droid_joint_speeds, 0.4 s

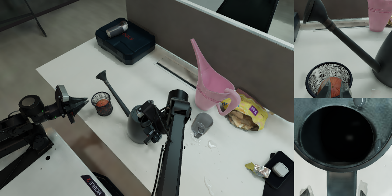R joints 29 113 108 -75 -20 -57, 340 -57 146, -5 37 -93, 100 -3 -7, 47. L joints -9 7 8 -8 7 2, 240 244 159, 95 -26 -19, -27 -96 1, 10. Camera 134 -194 732, 43 36 -83, 66 -75 1

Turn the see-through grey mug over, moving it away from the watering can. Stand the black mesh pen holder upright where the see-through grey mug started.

[-0.15, -0.07, 0.19, -0.12, -0.09, 0.22, 0.43, -0.33, 0.41, 0.24, -0.04, -0.36, 0.11, 0.71]
